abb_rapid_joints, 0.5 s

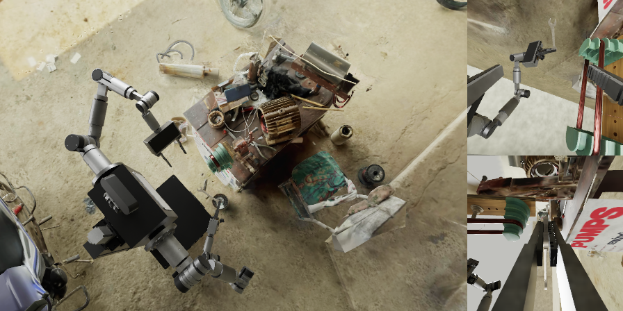R joints -78 53 -16 -81 76 -76 49, 275 -204 117, 84 54 -1, 0 -1 -100, 5. L joints -14 54 -1 -109 55 -56 13, 267 76 400, -10 -68 -72, 97 8 -21, 92. Camera 260 -331 1746, 16 17 -97, 73 -68 0
T_ROB_R: MoveAbsJ [-78.3,52.8,-16.3,-80.9,76.5,-75.5,49.4], vmax, fine, tool0;
T_ROB_R: g_MoveTo 5.3;
T_ROB_L: MoveAbsJ [-14.3,54.4,-0.7,-108.7,55.4,-55.8,12.5], vmax, fine, tool0;
T_ROB_L: g_MoveTo 92.0;

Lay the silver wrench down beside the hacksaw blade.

T_ROB_R: g_MoveTo 0.0;
T_ROB_L: MoveAbsJ [-6.7,59.4,11.6,-112.1,43.5,-30.8,-16.3], vmax, fine, tool0;
